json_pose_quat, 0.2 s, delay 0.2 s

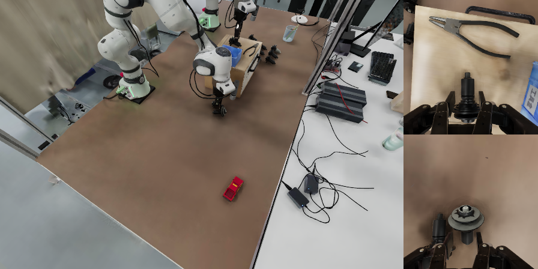R 550 -445 61, 1 -1 -100, 24 -97 1, 41. L 466 -35 259, -1 0 -100, 21 -98 0, 42. Camera 845 -1142 858, -29 49 -82, 87 49 -2
{"right": {"position": [0.550, -0.445, 0.061], "rotation": [0.003, 0.993, 0.118, 0.004], "gripper": 0.041}, "left": {"position": [0.466, -0.035, 0.259], "rotation": [0.001, -0.994, -0.107, 0.003], "gripper": 0.042}}

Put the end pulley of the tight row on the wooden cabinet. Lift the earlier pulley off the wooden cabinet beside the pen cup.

{"right": {"position": [0.552, -0.445, 0.025], "rotation": [0.002, 0.993, 0.118, 0.008], "gripper": 0.042}, "left": {"position": [0.470, -0.036, 0.230], "rotation": [-0.006, -0.993, -0.114, -0.003]}}
